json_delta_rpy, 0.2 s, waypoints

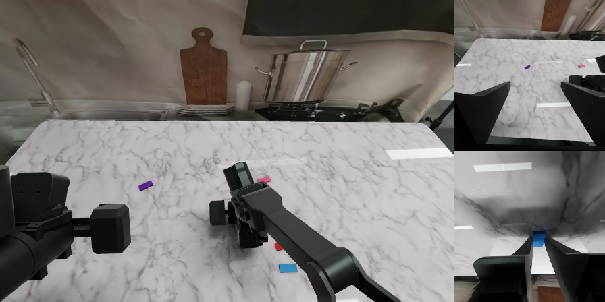R 485 -56 14, 43 3 -90, -5 100 1, 18. L 352 222 273, 75 1 -66, 2 -100 1, 85. Camera 165 -6 621, 68 -1 -73, -1 -100 0

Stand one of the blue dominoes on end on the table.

{"right": {"position": {"x": -0.2, "y": 0.1, "z": 17.4}, "rotation": {"roll": 0.0, "pitch": 0.1, "yaw": -0.1}, "grip": 0.15}, "left": {"position": {"x": 0.0, "y": -0.2, "z": -0.3}, "rotation": {"roll": 0.0, "pitch": 0.0, "yaw": -0.1}}}
